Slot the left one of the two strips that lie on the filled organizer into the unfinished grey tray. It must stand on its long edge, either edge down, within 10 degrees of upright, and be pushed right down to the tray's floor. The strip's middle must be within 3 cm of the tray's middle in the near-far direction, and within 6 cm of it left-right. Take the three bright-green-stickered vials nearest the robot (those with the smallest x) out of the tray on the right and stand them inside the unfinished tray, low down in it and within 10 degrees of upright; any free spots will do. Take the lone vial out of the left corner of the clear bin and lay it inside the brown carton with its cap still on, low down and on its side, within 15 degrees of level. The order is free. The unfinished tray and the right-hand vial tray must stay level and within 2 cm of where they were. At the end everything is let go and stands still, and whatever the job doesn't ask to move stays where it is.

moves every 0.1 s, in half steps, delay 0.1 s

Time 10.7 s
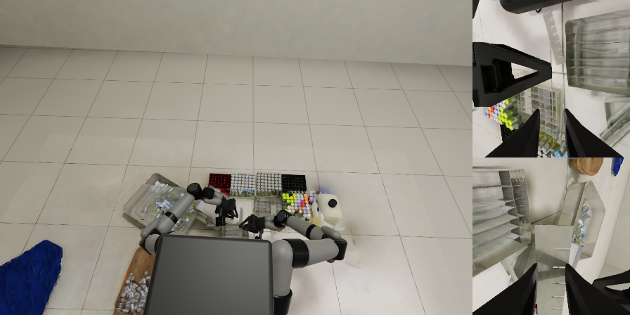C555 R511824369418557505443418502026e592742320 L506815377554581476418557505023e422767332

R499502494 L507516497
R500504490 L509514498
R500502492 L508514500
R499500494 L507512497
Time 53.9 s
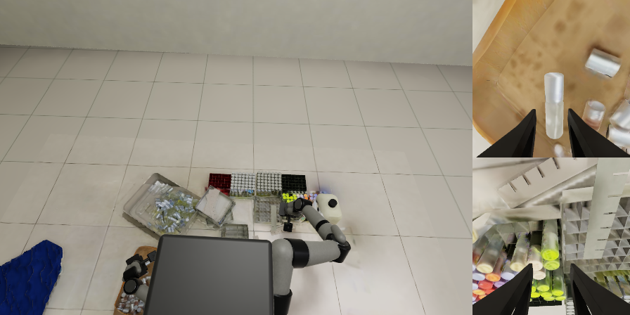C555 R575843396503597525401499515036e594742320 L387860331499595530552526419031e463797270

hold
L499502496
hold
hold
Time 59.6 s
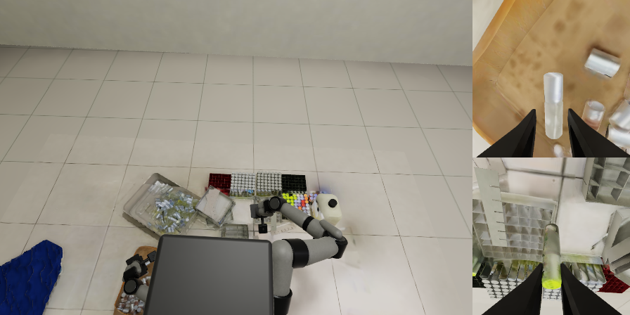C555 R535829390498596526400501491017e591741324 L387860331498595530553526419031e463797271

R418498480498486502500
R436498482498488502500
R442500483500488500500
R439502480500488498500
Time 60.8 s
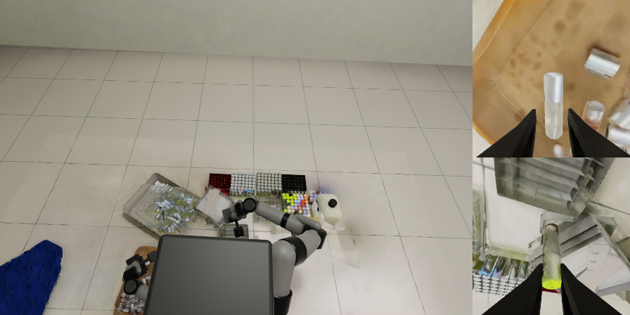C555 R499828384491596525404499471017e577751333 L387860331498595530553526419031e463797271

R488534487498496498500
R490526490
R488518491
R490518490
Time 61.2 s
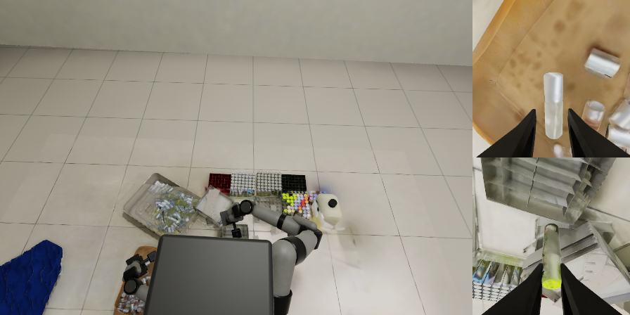C555 R498832383493596525405501470017e575754334 L387860331498595530553526419031e463797271

R490518490498496500500
R490518490
R490518492e493520494
R492514490e497516493
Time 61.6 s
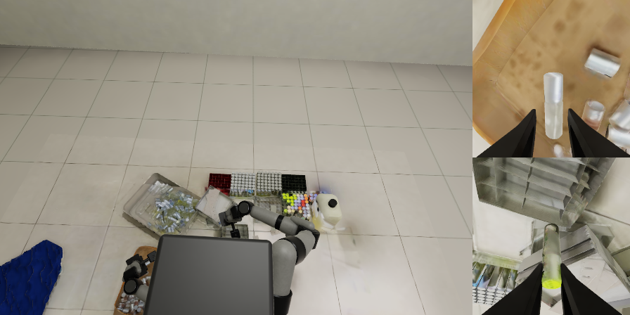C555 R496835382493597525405501468017e573756334 L387860331498595530553526419031e463797271

R498510491
hold
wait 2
R503506505
R503510507
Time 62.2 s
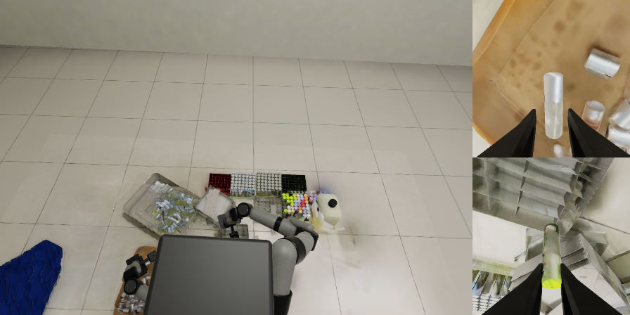C555 R496837381493597524405501468017e572757333 L387860331498595530553526419031e463797271

R499510504500498502500
R495510503
R497512503
R497512503
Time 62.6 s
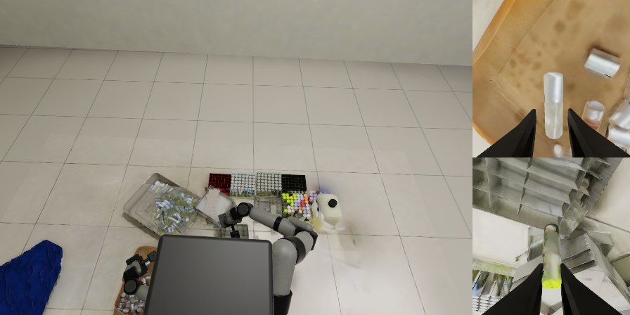C555 R496839383493597525406501467017e571758334 L387860331498595530553526419031e463797271

R496514501
R497512505
R496512507
R500500500500500500500
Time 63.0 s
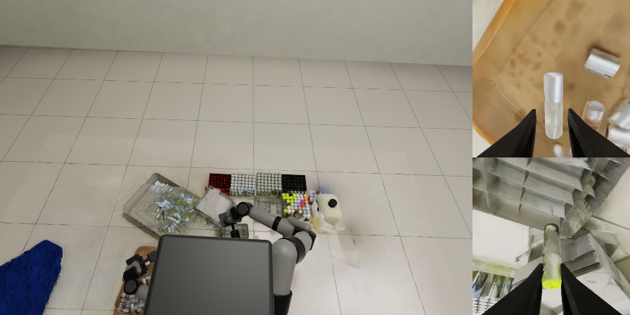C555 R496840385492596525405501467017e570759334 L387860331498595530553526419031e463797271

R500500500
hold
hold
hold
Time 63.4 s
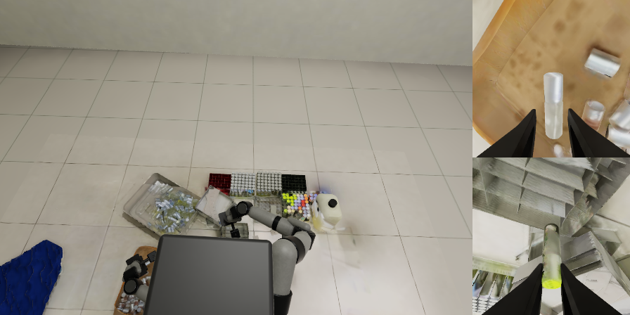C555 R496840385492596525406501467017e570759334 L387860331498595530553526419031e463797271

hold
R501502496
R501502494
R501500494
R497500493
R498500491
R498500491
R500498492
R500500492
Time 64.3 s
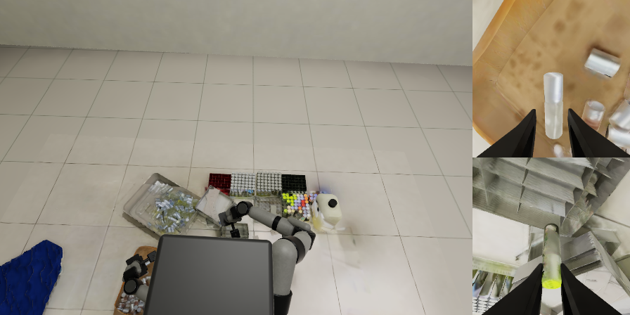C555 R496840385492596525406501467017e570759334 L387860331498595530553526419031e463797271

R498498491
R496498489
R497496487
R497494487
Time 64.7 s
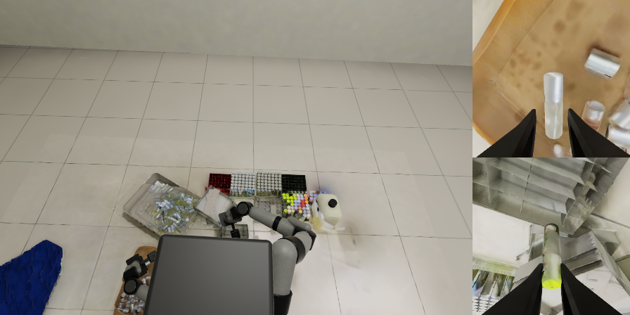C555 R496840384492596525406501467017e571758334 L387860331498595530553526419031e463797271

R497494487
R495494487
R496496489
R496498491
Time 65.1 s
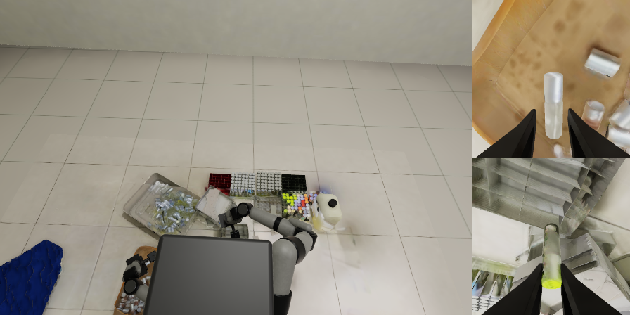C555 R496839383492597525406501467017e571758334 L387860331498595530553526419031e463797271

R497498495
R497498493
R497498495
R497498495
R497500495
R497500495
R497500495
R497498495
R497498495
R497498495
R497500495
R497500495
R498500498
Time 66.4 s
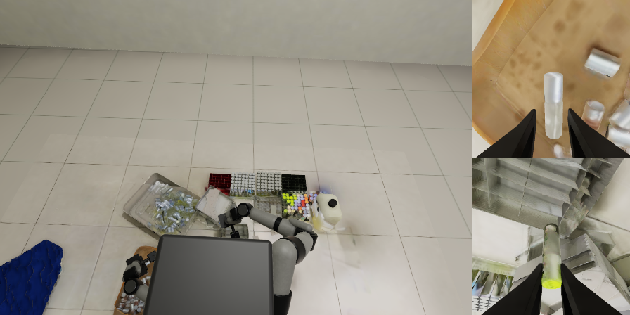C555 R496839382492596525406501467017e572758333 L387860331498595530553526419031e463797271

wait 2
R497502497
R497506495498500502500
R497510495
R497510497
R498512498
R496510499
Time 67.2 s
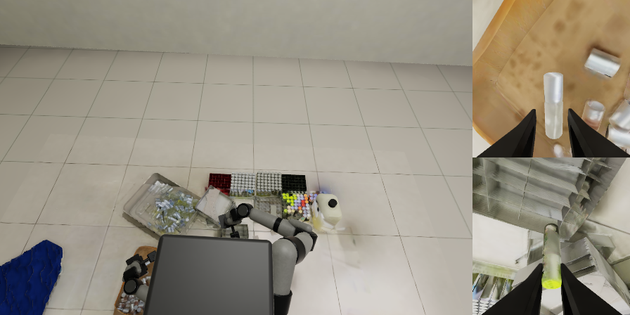C555 R496840382492597524405501468017e571759333 L387860331498595530553526419031e463797271

R496508499
R496506499
R496502499
hold
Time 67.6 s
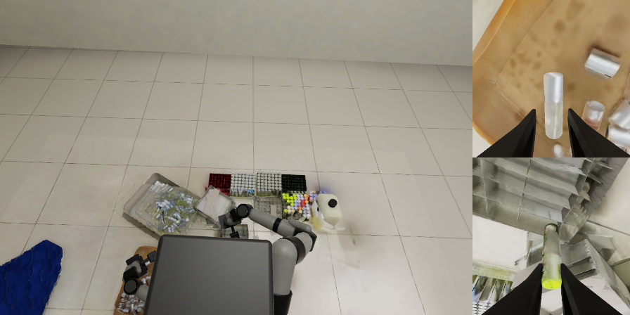C555 R496841382492597524405500468017e571759333 L387860331498595530553526419031e463797271

hold
hold
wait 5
R500504500
R500508502
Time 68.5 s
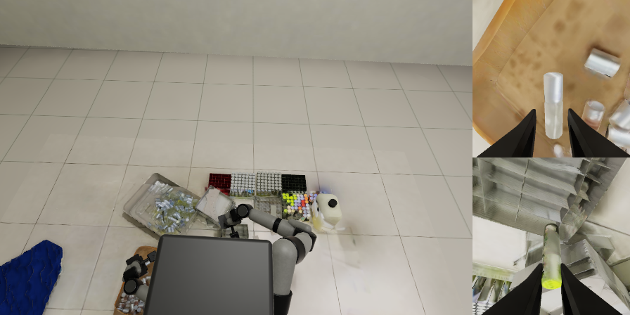C555 R495841382492597524405500467017e571759333 L387860331498595530553526419031e463797271

R501508506
R500504510
R500504510
R499508504
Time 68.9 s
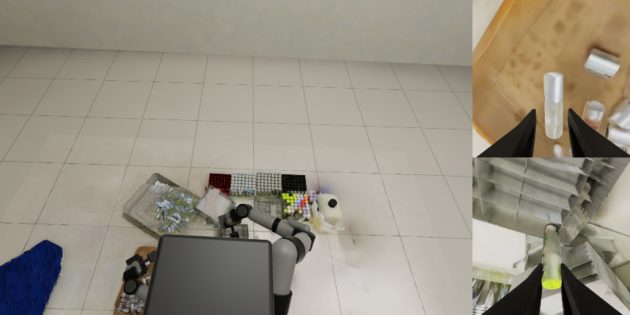C555 R495843383492597524406500467017e570760333 L387860331498595530553526419031e463797271

R502512500
R500514500
R500510502
R498510502
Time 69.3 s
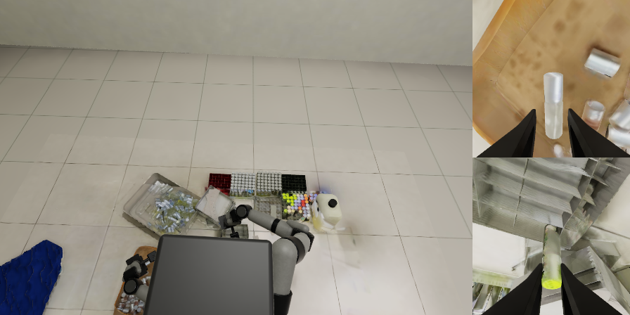C555 R496846383492597524406500467017e569761333 L387860331498595530553526419031e463797271

R498510502
R500512502
R500510502
R500512502
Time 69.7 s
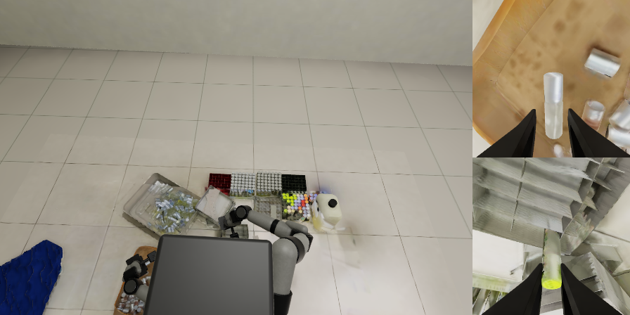C555 R495848383492597524406500467017e568762333 L387860331498595530553526419031e463797271

R499510504
R499510504
R499510504
R499510504
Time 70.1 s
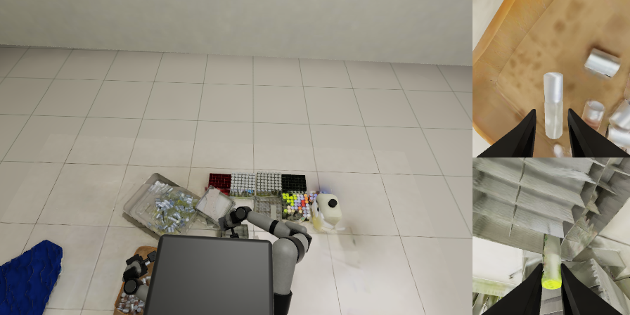C555 R495850383492597524406500467017e567763333 L387860331498595530553526419031e463797271

R499512504
R500500500500500500500
R500500500
hold
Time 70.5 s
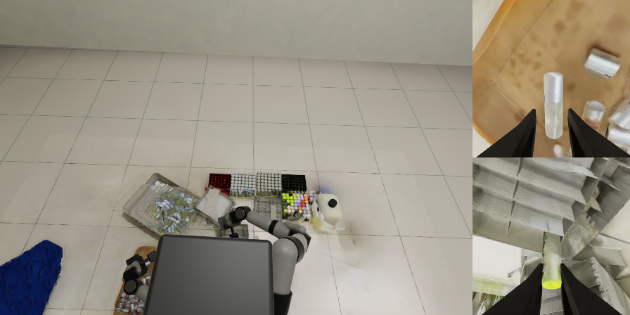C555 R495850384492597525406500466017e567763333 L387860331498595530553526419031e463797271

hold
R502500500500500500514 L494482501500502500526
R502500500500500500511 L487466501500504500526
R502470500500500500507 L483456502500506502512
R500440500 L482454508502508502500
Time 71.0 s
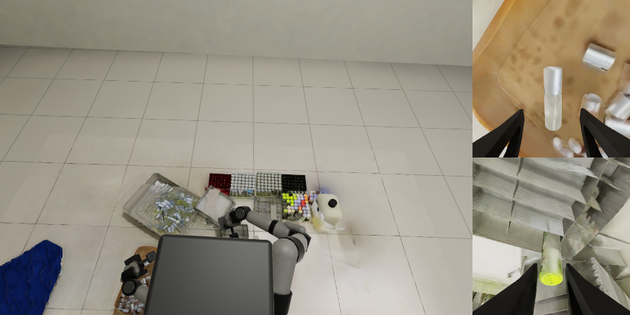C555 R494850383491597523406499467027e567763333 L385856330499596529552525418055e462797270

R503440505 L488468508502506500500
R524452513505510497500 L487468505500506502500e486500507
R543460511501520496500 L487460505500508500500e483500504
R558472515500532498500 L480450508502508502495
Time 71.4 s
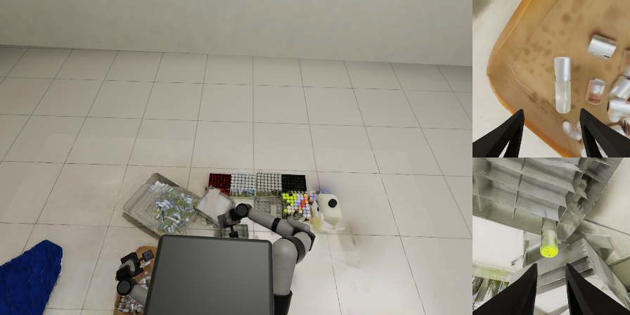C555 R496840382492597523404499471027e572759333 L383849331501596530550525417054e459797270

R566482525504538499500 L480452508500508502495
R573490522502540498500 L482454506500508502493
R571494514500540498500 L482452506502508502495
R569492513500540498500 L489470504500506502500e471490473
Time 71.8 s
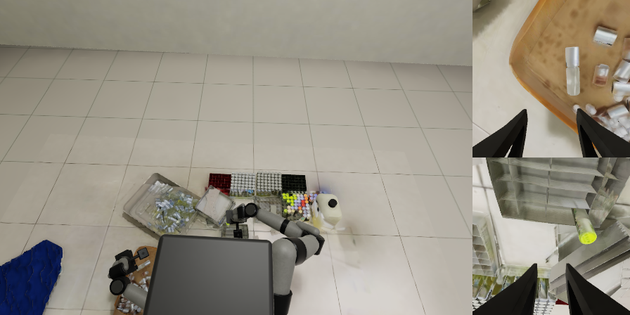C555 R509838386499597526400500497027e579757329 L379841331502595530546526415045e454796269

R566492515500540500500 L495488505e478490471
R568492515500542500500
R569492513500542498500
R567492513500540498505 L504500501
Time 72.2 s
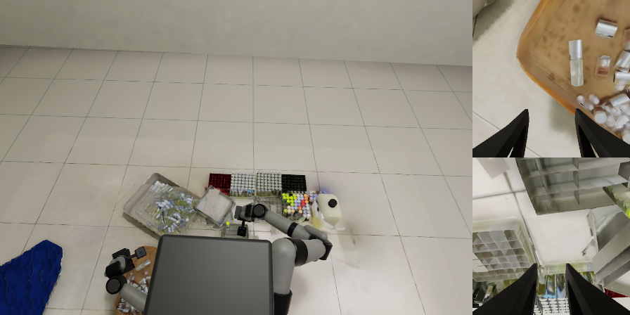C555 R521837389506597525403500526027e584756324 L378839331501596529544525414045e451795267

R567492513500538498505 L503500503
R569492513500540498500 Le492494482
R567492513500540500500 Le490494479
R567492513500540500500
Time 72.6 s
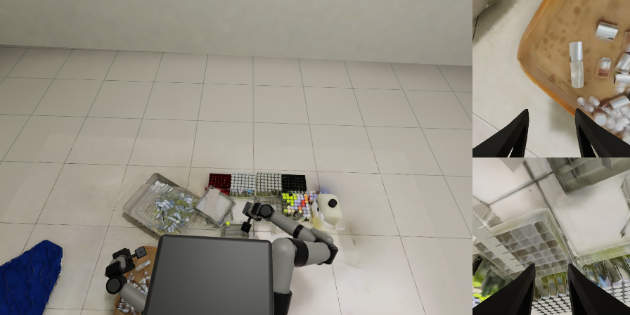C555 R534836392512597522414499551031e588755320 L378839332501596529544525414045e450795266

R567490513500540498500e515504479
R565490512500540498500e513506480
R562494508500540500500
R564496506498538500505
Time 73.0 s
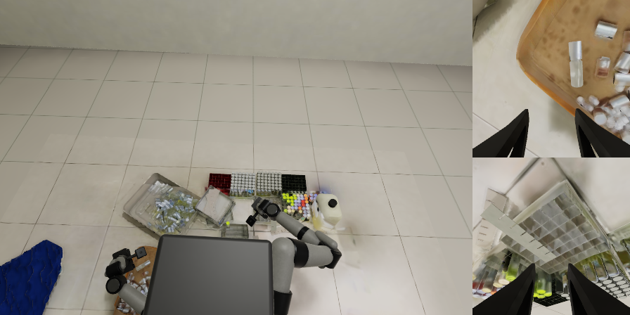C555 R546835394518597519431499573031e590755317 L378839332501596529544525414045e450794264

R565492510498538500505
R566490515500540500500
R571494512498542498500
R572496506498542498500
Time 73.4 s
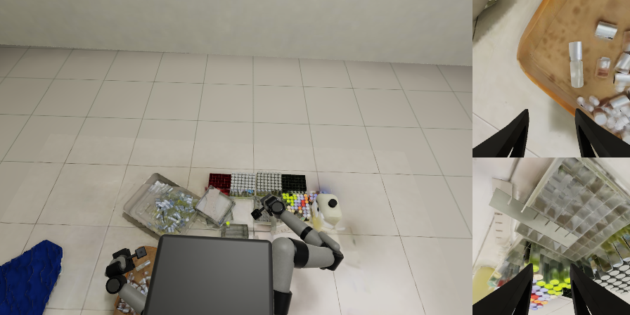C555 R558834397522597513453498588035e591755316 L378839332501596529544525414045e450794264

R568494509498540500500 Le496496489
R563500510498540500500 Le496496489
R557506509498538498500
R528506504500524500500
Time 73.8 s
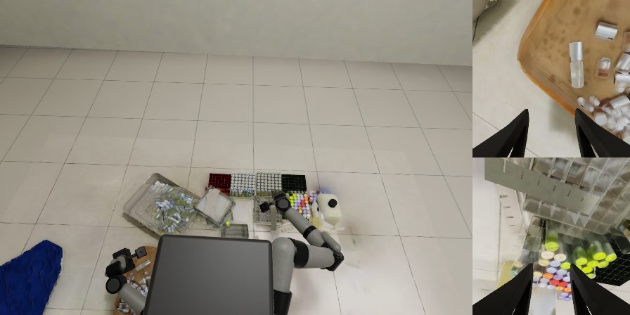C555 R571834399526596507479499598035e591756316 L379839332501596529544525414045e449794263

R512514503500510502500e496496509
R511520505e495496511
R515518507
R506510511
